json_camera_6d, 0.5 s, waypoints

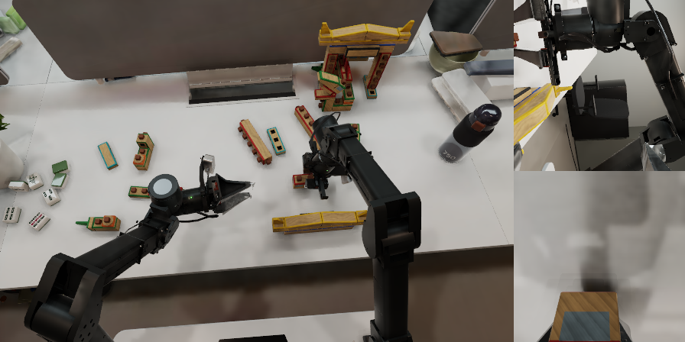R 145 28 962, -25 44 86, 8 90 -44, 31. L -27 49 783, 97 -18 14, 7 -36 -93, 75. Camera 903, -2 -46 -89
{"right": {"position": [0.145, 0.028, 0.962], "rotation": [0.966, 0.041, 0.257, 0.078, 0.897, -0.435], "gripper": 0.031}, "left": {"position": [-0.027, 0.049, 0.783], "rotation": [-0.216, -0.916, 0.339, 0.072, -0.361, -0.930], "gripper": 0.075}}

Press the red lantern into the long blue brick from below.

{"right": {"position": [0.147, 0.033, 0.960], "rotation": [0.966, 0.040, 0.256, 0.083, 0.887, -0.454], "gripper": 0.019}, "left": {"position": [-0.028, 0.049, 0.787], "rotation": [-0.219, -0.913, 0.343, 0.077, -0.367, -0.927], "gripper": 0.077}}
